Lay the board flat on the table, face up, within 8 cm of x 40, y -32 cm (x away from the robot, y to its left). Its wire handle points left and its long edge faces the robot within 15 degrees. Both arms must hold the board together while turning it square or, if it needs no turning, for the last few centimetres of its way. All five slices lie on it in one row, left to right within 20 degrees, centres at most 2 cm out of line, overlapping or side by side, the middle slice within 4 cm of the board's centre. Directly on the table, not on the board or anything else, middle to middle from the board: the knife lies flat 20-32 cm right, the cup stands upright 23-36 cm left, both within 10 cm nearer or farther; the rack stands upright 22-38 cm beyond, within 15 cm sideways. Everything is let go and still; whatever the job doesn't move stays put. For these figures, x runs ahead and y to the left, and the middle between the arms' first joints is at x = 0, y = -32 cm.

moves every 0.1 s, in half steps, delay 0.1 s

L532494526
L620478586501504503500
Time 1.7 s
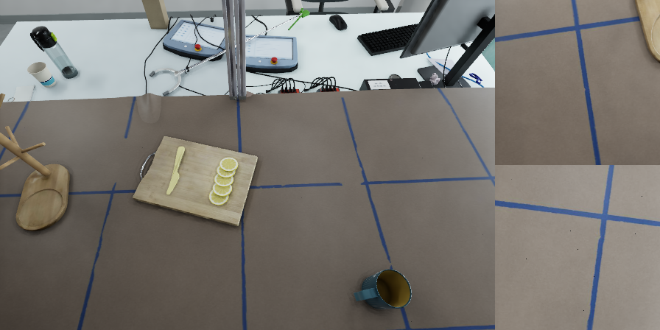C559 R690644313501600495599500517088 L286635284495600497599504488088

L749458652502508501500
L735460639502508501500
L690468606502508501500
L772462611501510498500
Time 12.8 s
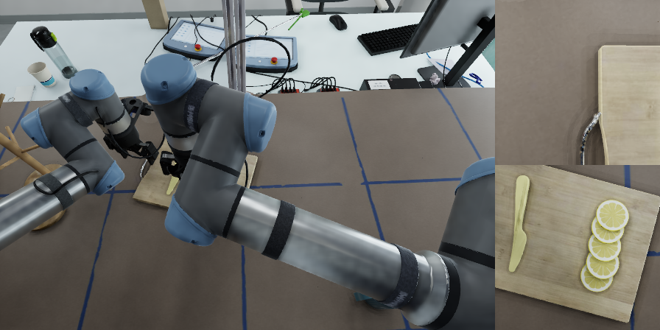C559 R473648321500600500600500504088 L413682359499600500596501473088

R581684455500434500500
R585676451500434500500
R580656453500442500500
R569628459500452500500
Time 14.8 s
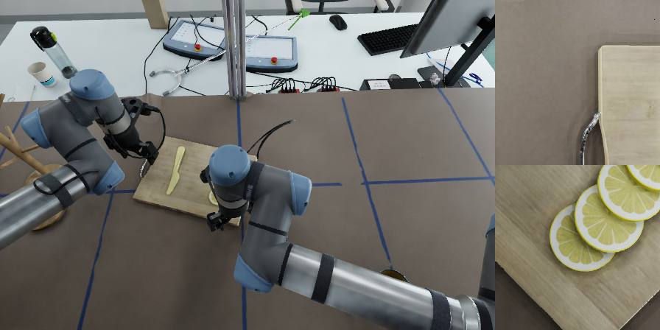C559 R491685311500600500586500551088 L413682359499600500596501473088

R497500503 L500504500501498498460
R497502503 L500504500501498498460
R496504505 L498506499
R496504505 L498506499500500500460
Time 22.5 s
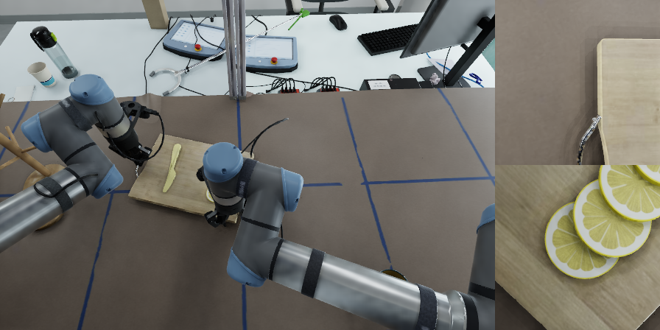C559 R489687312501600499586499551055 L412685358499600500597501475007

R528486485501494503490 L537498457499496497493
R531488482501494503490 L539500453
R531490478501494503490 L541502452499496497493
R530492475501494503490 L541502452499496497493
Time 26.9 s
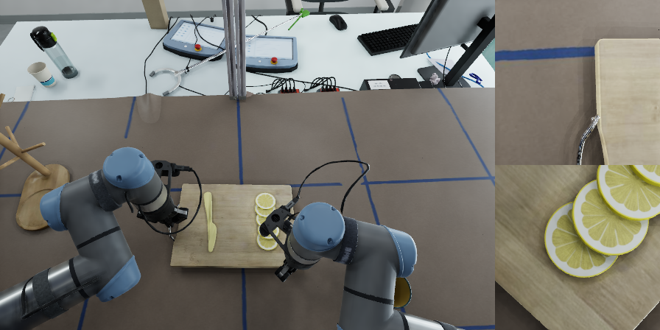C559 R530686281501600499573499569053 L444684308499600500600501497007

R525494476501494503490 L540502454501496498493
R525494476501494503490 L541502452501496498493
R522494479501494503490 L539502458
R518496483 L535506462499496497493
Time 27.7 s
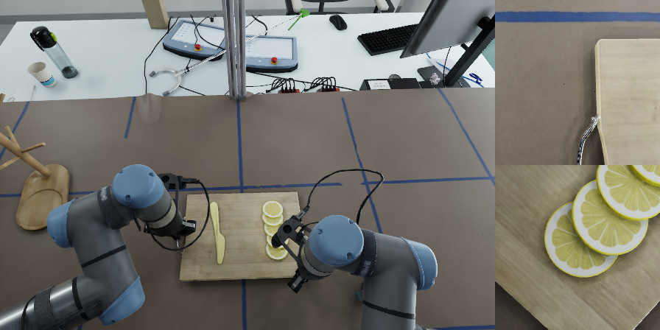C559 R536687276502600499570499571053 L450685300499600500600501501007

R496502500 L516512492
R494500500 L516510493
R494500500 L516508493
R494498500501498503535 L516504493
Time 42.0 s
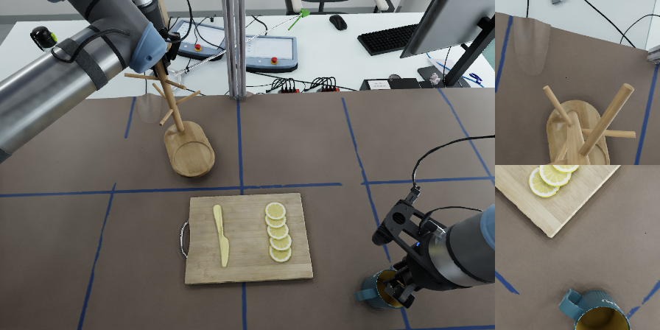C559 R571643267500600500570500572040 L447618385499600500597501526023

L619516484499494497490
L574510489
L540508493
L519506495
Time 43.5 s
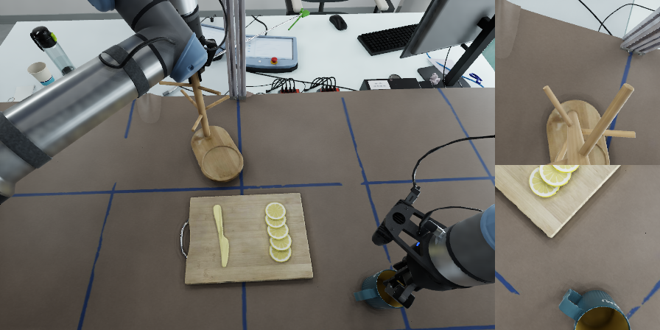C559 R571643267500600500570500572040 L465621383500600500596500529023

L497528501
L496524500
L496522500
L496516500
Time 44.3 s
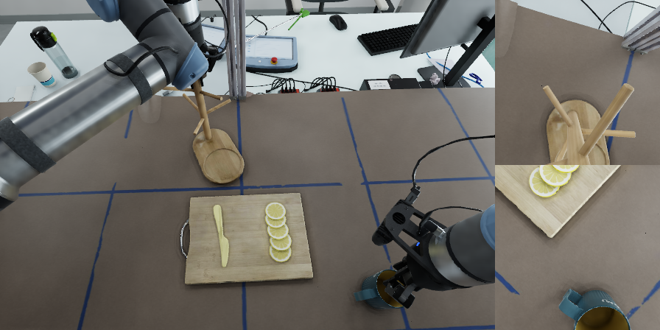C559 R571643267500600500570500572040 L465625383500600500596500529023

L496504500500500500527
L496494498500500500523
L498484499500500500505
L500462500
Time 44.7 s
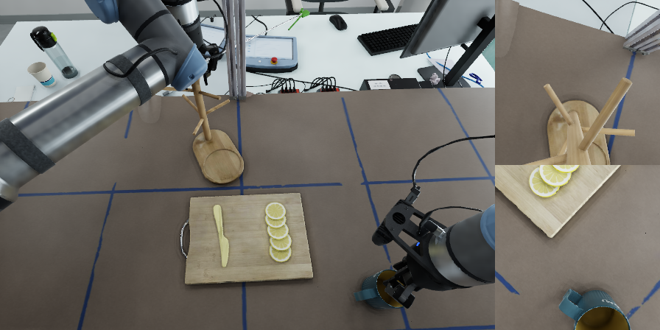C559 R571643267500600500570500572040 L464626383500600500596500530050

L500442500
L478412500
L460388499
L427380494502502501538
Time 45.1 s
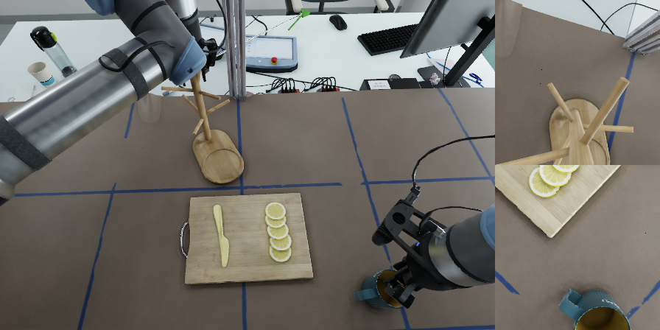C559 R571643267500600500570500572040 L464621383500600499595500530050

L394382489500500500538
L372386486500500500538
L360388484500500500538
L389414487500500500526
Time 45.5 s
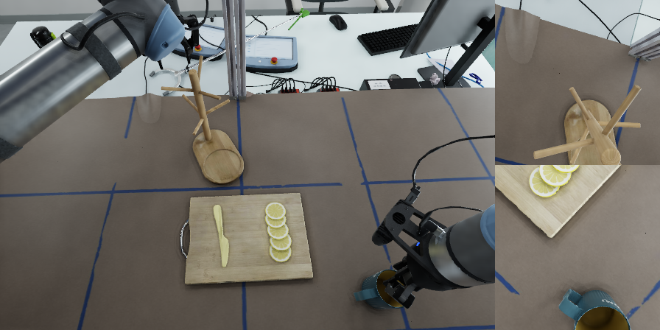C559 R571643267500600500570500572040 L453607382500600500596500530070

L387416486500500500510
L383416485
L371408484
L360400482
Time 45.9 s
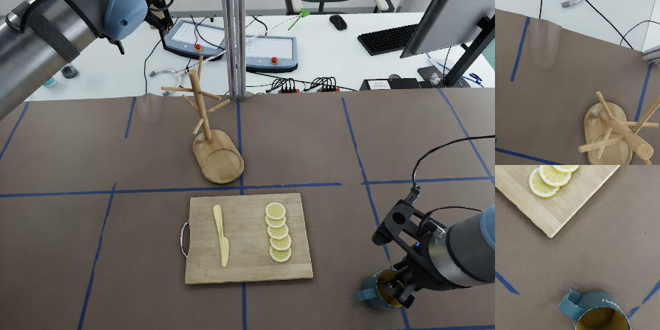C559 R571643267500600500570500572040 L439597380500600499596500530088

L354396481
L352394481
L387418486
L385418485
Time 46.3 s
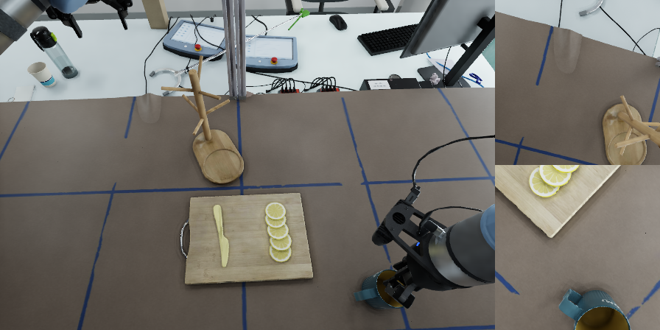C559 R571643267500600500570500572040 L422586378500600499596500530088

L383416485
L408432488
L432448492
L459468494
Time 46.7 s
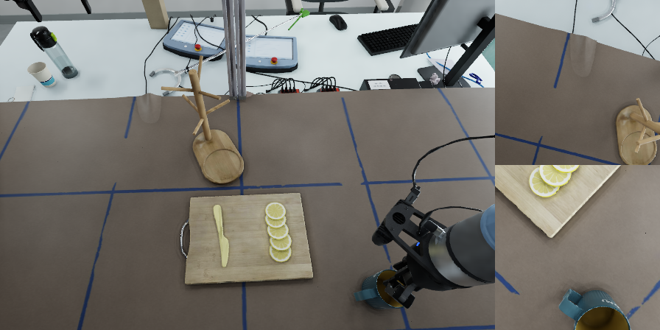C559 R571643267500600500570500572040 L409577376500600499596500530088

L479480498
L490488498
L496492500
L498494499
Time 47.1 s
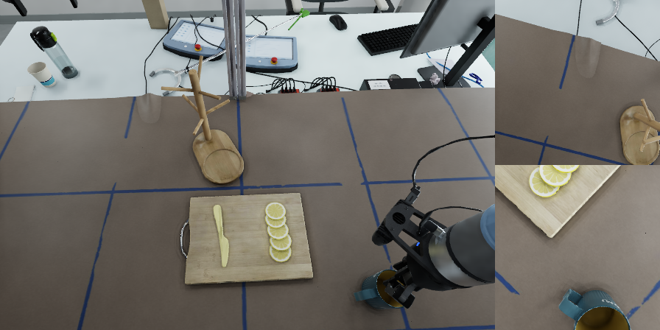C559 R571643267500600500570500572040 L405574376500600499596500530088

L500496500
hold
hold
hold
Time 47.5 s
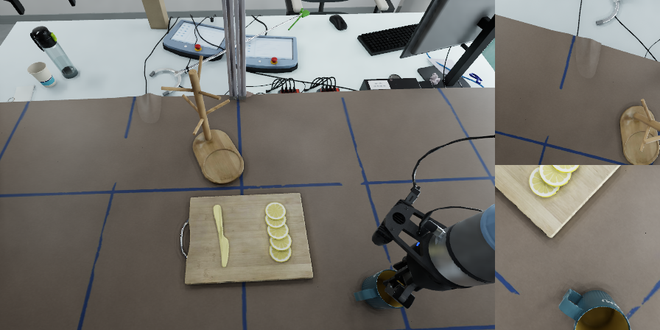C559 R571643267500600500570500572040 L405574376500600499596500530088

hold
R512512498500504500500
R541540495500514500500
R582574490500528500500
R622600483498540499500
R644608477498544499500
R634592475498540499500
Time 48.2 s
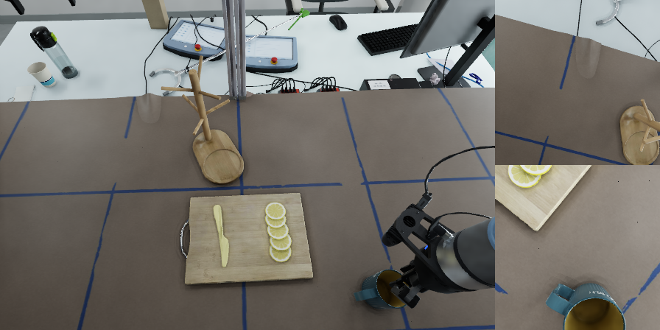C559 R579650266500600500576500565040 L405574376500600500596500530088

R599564480500528500500
R563538485500518500500
R534520490501508498500
R517510494
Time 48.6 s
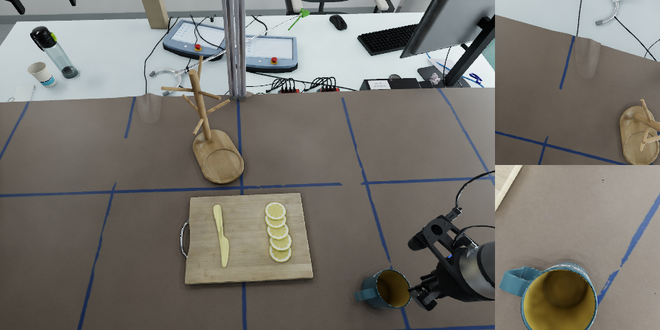C559 R591659264500600500584500554040 L405574376500600500596500530088

R508506497
R505504498
R503504499
hold
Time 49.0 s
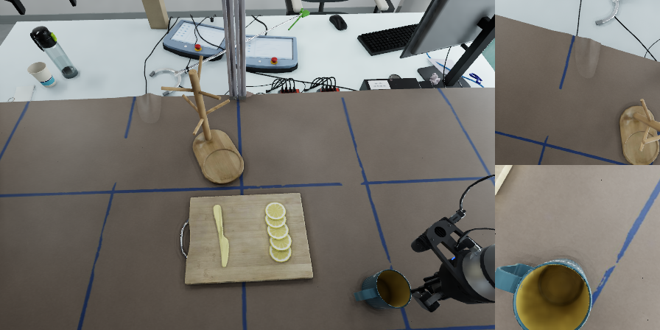C559 R593660263500600500585500553040 L405574376500600500596500530088

hold
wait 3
R492502510
R485506520
R482508523
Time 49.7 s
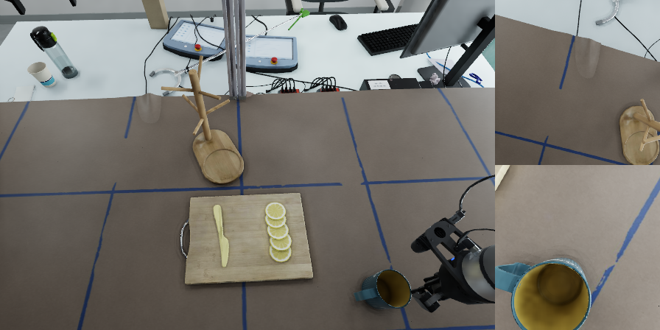C559 R593660263501600500585499553040 L405574376500600500596500530088

R480514528
R479518530
R482518527
R485526522
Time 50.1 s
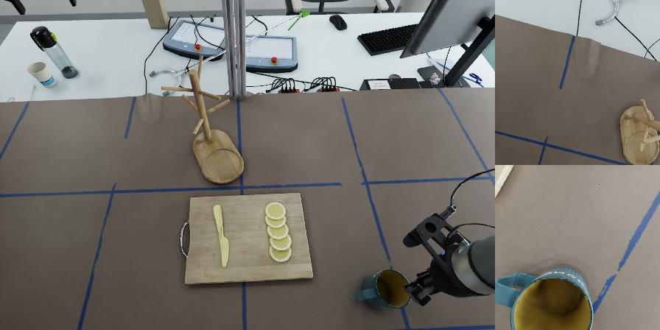C559 R591662266501600500585499553040 L405574376500600499596500530088

R489532517
R492532514
R494536510
R496540505
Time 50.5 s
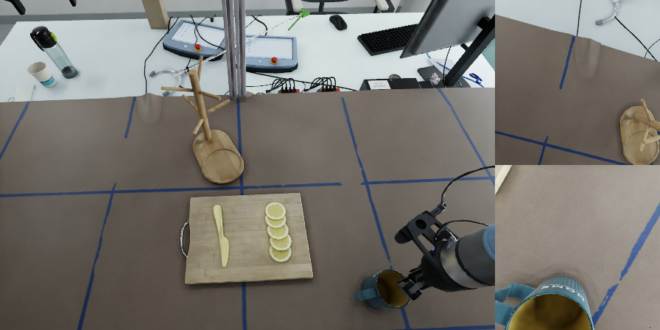C559 R590665268501600500585499553040 L405574376500600499596500530088

R497536503
R497532501
R497526501
R497516501499500502460
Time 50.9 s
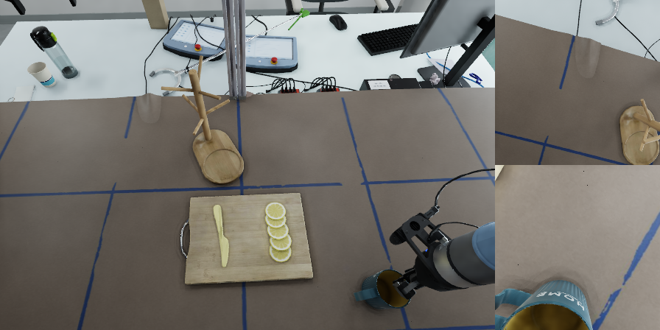C559 R589670269501600500585499553040 L405574376500600499596500530088

R497510501499500502460
R497504501499500502460
hold
R498500499500500500474
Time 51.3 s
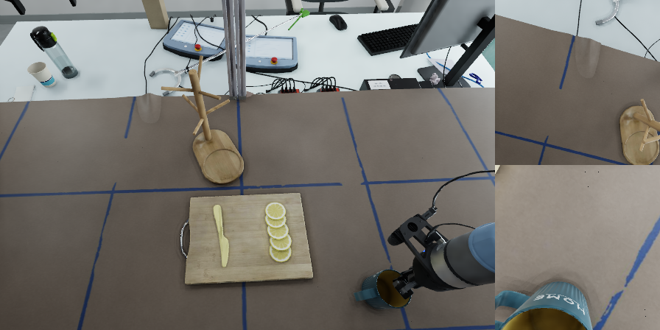C559 R589671269500600500585500553018 L405574376500600499596500530088

R497498501500502500490
R500500500500502500490
R500500500500502500491
R502494501
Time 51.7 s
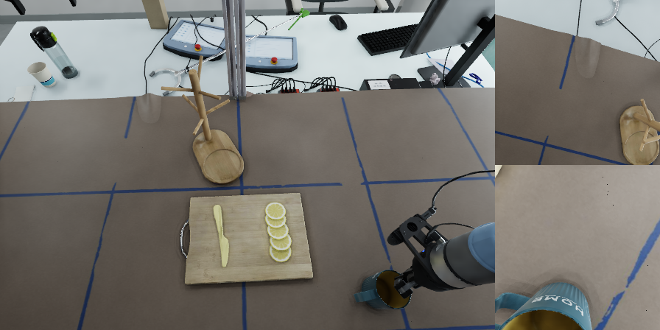C559 R589671269500600500585500553009 L405574376500600499596500530088

R502488501
R498474504
R497458507
R482440527
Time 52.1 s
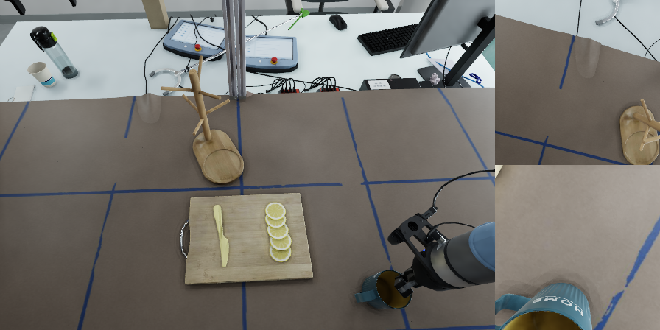C559 R589670269500600500585500553009 L405574376500600499596500530088

R470428548
R451414573
R441404591
R434398603
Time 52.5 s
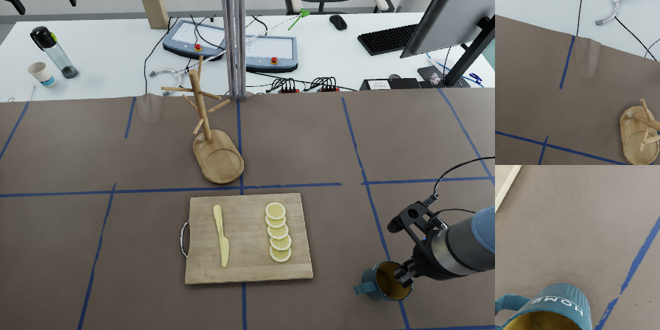C559 R586663274500600500585500553009 L405574376500600500596500530088

R429394609
R429392611
R428392613
R428392613
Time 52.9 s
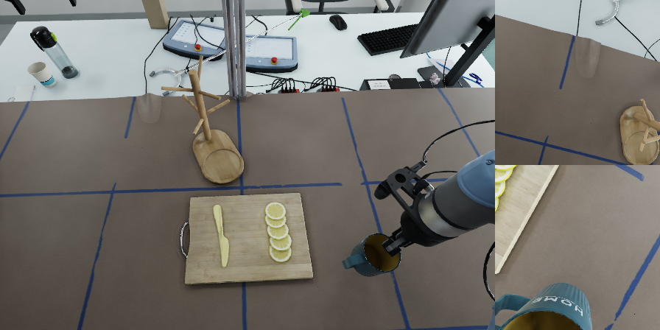C559 R577650287500600500585500553009 L405574376500600500596500530088

R427392615
R427390615
R427390615
R427390615
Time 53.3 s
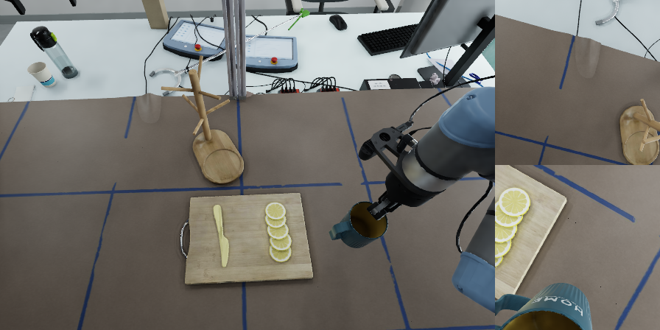C559 R569638300500600500585500553009 L405574376500600500596500530088

R427390615
R427392615
R427392615
R427392615
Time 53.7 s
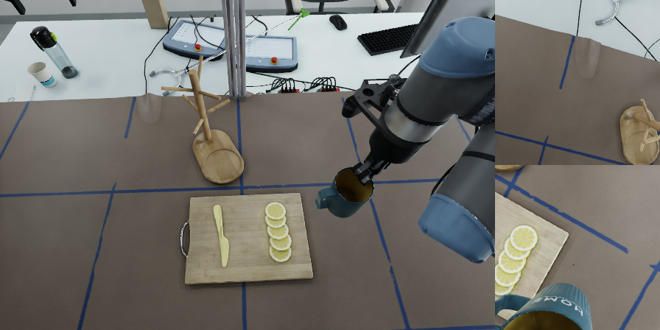C559 R560625314500600500585500553009 L405574376500600500596500530088

R427390615
R427390615
R427390615
R445416588
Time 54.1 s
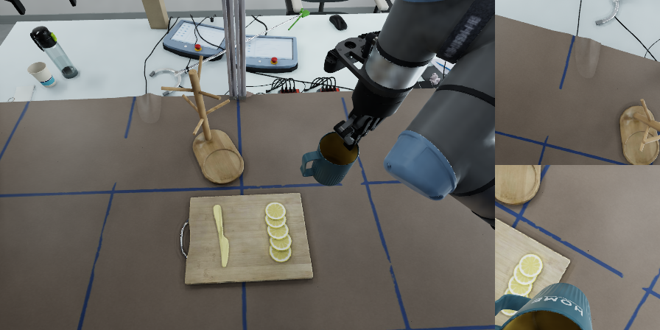C559 R551613328500600499585500553009 L405574376500600500596500530088

R463442558
R478466532
R489482515
R494490508
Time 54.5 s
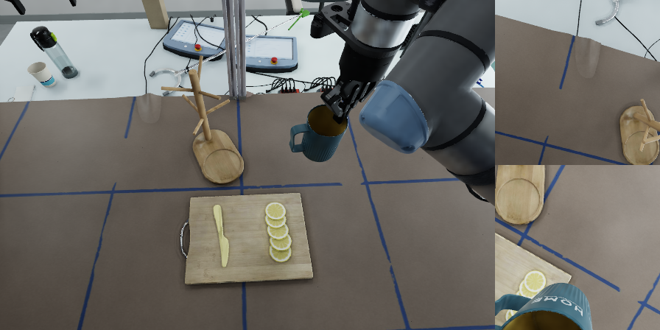C559 R545605336500600499585500553009 L405574376500600500596500530088

R498494504
R501496503
hold
hold
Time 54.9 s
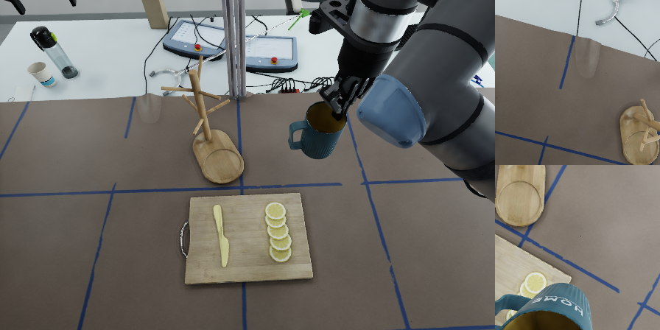C559 R545604337500600500585500553009 L405574376500600500596500530088

R487510501
R447536502501502498491
R384574502500506496491
R310622494500510494491
R331608491500510496491
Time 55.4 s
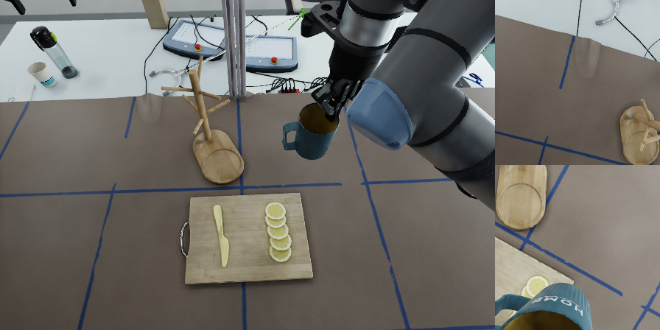C559 R542606338500600500585500552009 L405574376500600500596500530088

R276642471500514496491
R328610471500510496491
R271642443500514496491
R320610448501510498491
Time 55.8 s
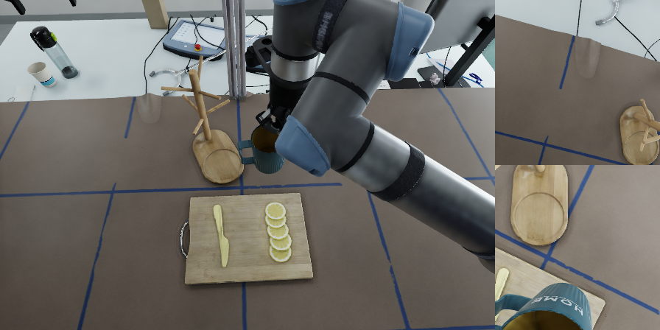C559 R516622336503600500588498547009 L405574376500600500596500530088

R262644411501514498491
R314612422500512500491
R262638379502516501491
R317606399502512501491
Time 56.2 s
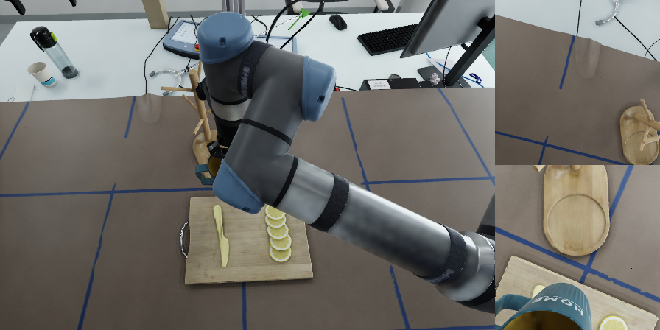C559 R495635330504600500590497543009 L405574376500600500596500530088

R276626356501516503491
R330594383501512503491
R300608345500514504491
R350580376500512504491
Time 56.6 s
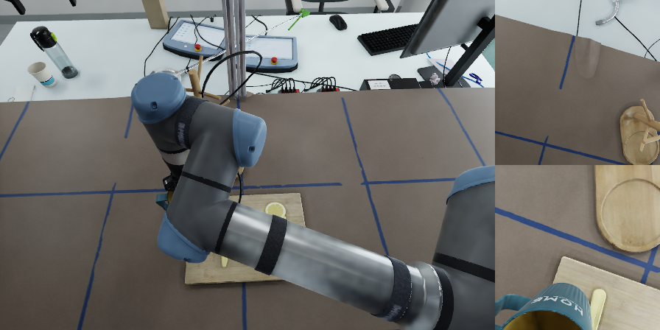C559 R468650315503600500593497537009 L405574376500600500596500530088

R334584350500512504491
R343578345500512504491
R365566360500512504491
R402546395498508504491
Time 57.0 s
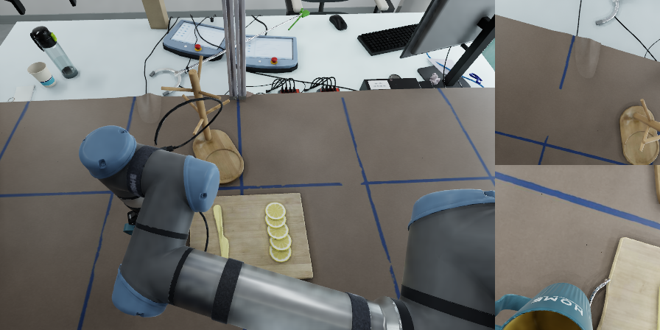C559 R448660299502600500595498532009 L405574376500600500596500530088

R440528430499506502491
R467516460
R483508478
R491506485
